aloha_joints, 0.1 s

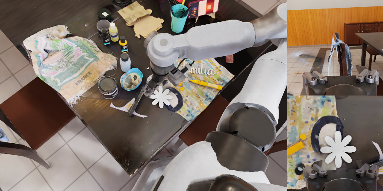R joints -147 -1 106 128 -13 36 -80, 284 -327 24, 1 5 -100, 24 97 5, 89. L joints 78 -44 -52 -121 -50 34 6, 538 329 180, 93 -27 -25, -28 -96 0, 90. Camera 137 9 876, 20 -32 -93, -85 -52 0
[1.356, -0.763, -0.911, -2.113, -0.868, 0.590, 0.111, 1.00, -2.561, -0.017, 1.859, 2.232, -0.222, 0.637, -1.392, 0.99]

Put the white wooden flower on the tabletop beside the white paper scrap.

[1.356, -0.763, -0.911, -2.113, -0.868, 0.590, 0.111, 1.00, -2.570, -0.040, 1.850, 2.235, -0.231, 0.610, -1.408, 1.00]
